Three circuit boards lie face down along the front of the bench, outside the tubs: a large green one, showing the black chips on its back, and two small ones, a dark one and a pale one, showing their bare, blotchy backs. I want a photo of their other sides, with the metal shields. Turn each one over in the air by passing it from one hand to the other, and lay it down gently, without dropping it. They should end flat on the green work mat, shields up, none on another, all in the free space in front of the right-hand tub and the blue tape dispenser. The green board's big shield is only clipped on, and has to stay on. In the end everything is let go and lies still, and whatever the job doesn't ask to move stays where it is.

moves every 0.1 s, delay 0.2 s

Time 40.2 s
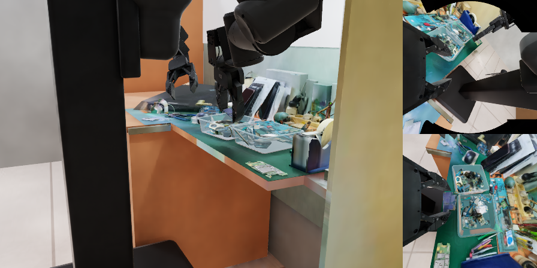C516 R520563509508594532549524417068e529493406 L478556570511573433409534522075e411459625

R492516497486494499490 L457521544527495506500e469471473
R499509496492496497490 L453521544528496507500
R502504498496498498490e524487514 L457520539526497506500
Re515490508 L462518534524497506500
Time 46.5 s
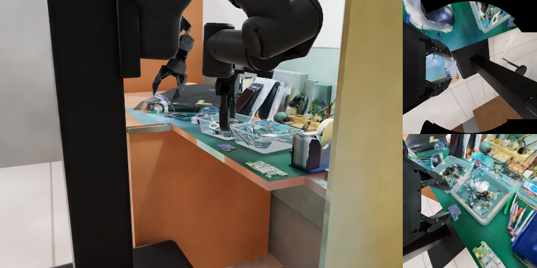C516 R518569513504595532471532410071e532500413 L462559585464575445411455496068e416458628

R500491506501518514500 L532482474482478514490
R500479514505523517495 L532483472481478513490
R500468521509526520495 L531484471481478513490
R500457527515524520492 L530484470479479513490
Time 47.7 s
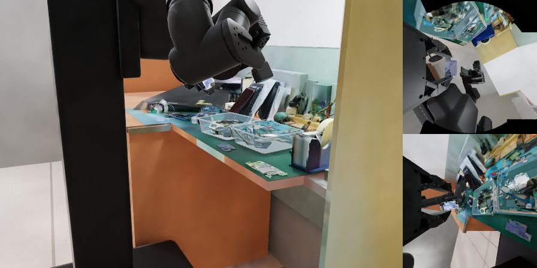C516 R513529537473548583412521459059e497512410 L504536548523483404454411505068e441478631

Re474510514 L513493484487494504490
L506496492493497502490
L501498497
R500502500
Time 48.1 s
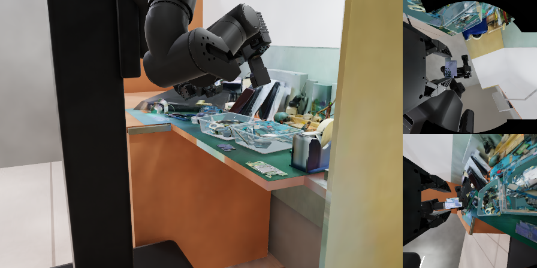C516 R513528538472543586411521460059e488513412 L510532542533467411458411518068e444485628

R499502500
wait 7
R499502503501498496500
R497503507502495493500
R494506514502495492500e497509514
R493509521502496493500e495513521
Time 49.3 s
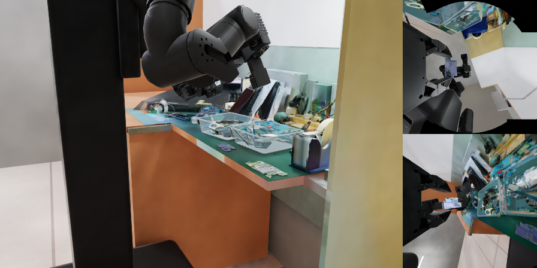C516 R512529539471544585413525458059e487514414 L510532542533467412458411518068e445485628

R492505520502498498500
R495504514
R498502507
R499500503
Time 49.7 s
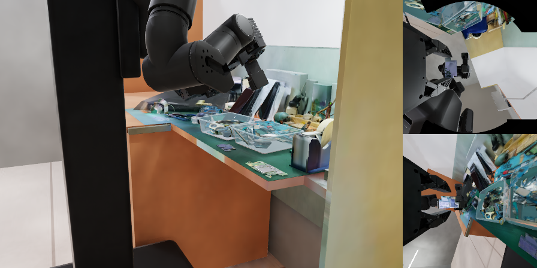C516 R510532546471544585416530456059e487517418 L510532542533467412458411518068e445485628

R501499501500500499473
R501499501500500499473
R501498501501500500479
R499498500501499500492
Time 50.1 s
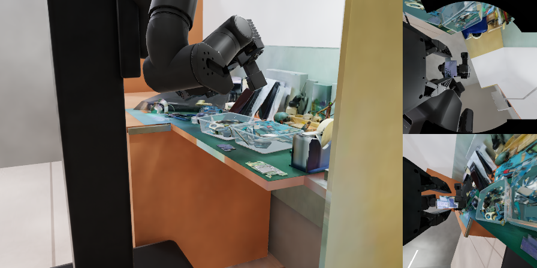C516 R509533546472544585416531456047e487518419 L510532542533467412458411518068e445485628

R499499500500499500492
R499499500500499500492e497502503
Re496502503
hold
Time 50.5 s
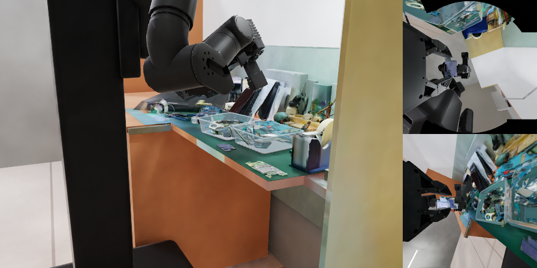C516 R510532546471544585416531456040e487518419 L510532542533467412458411518068e445485628

hold
hold
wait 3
L500500500500500500516
L500500500500500500516
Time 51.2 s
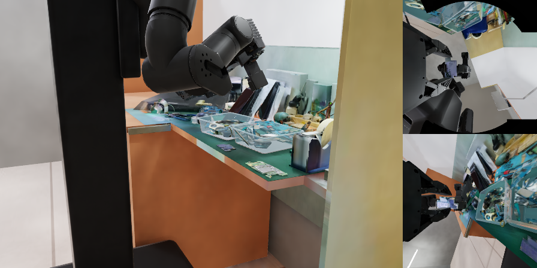C516 R510532546471544585416531456040e486518420 L510532542533467412458411518068e445485628

L500500500500500500513
L500500500500500500506
R501499499500497499490 L498502505
R502498497500493497490 L496504509
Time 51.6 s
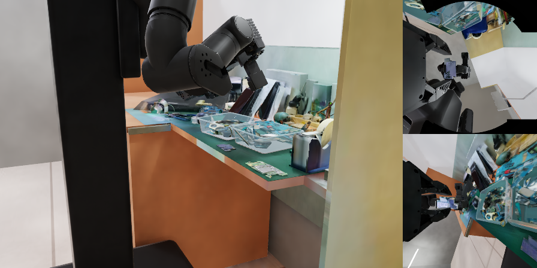C516 R509532546471544585416531455040e488518420 L510532542533467412458411518083e445485628

R504500494499486493490 L493508519
R506502491499481490490e536504507 L490511526
R508506488499476486490e546501507 L488514528
R509509485499473484490 L488514527
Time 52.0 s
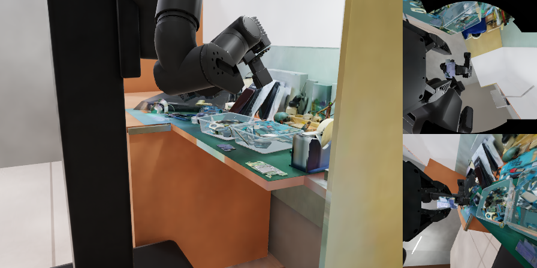C516 R508532544457547577429536439040e496519421 L508534549533466412457412518083e444485628

R509513482499471481490 L490511520
R509516481500472480490 L493508513
R509520477500473478490e551479497 L495504506
R510522474499474477490e549475493 L496503502
